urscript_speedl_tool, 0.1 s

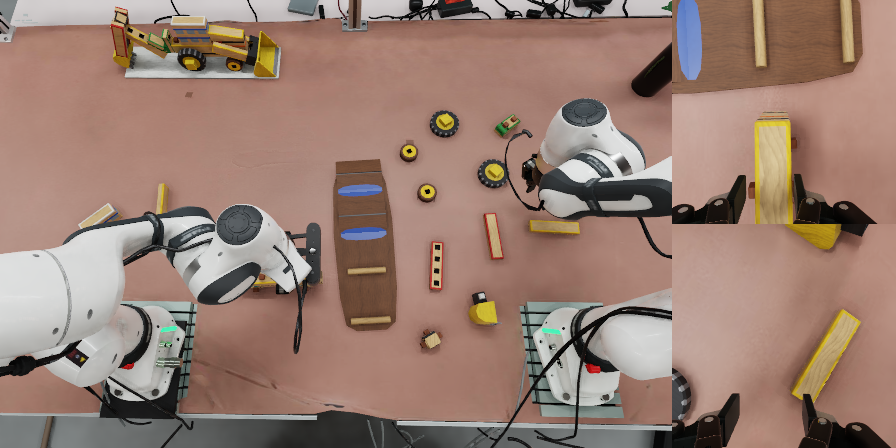R 492 967 385, 21 98 -7, 46 -16 -87, 56. L -125 929 193, 11 99 0, 1 0 -100, 44. Camera 1057, -2 95 31, 100 3 0

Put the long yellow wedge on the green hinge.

speedl(in_tool([0.102, -0.023, 0.014, 0.02, -0.11, 0.71]), a=5) # right
rq_move(96) # right
speedl(in_tool([0.000, 0.000, 0.000, 0.00, 0.00, 0.00]), a=5) # left
rq_move(129) # left
